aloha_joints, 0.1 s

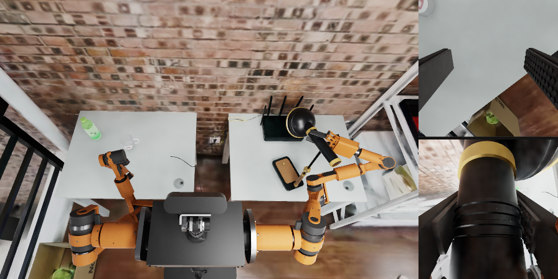R joints 144 -63 -21 -67 62 143 30, 450 -501 465, 43 90 -8, -15 -2 -99, 43. L joints 54 107 -92 -117 25 137 58, 372 398 185, 24 0 -97, -67 -72 -16, 71. Camera -103 -22 1449, 47 -1 -88, 1 -100 2
[0.944, 1.873, -1.610, -2.045, 0.435, 2.388, 1.018, 0.98, 2.514, -1.108, -0.370, -1.175, 1.078, 2.495, 0.519, 0.59]

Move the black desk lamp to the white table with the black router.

[0.944, 1.873, -1.610, -2.045, 0.435, 2.388, 1.018, 0.98, 2.495, -1.111, -0.367, -1.171, 1.073, 2.489, 0.499, 0.00]
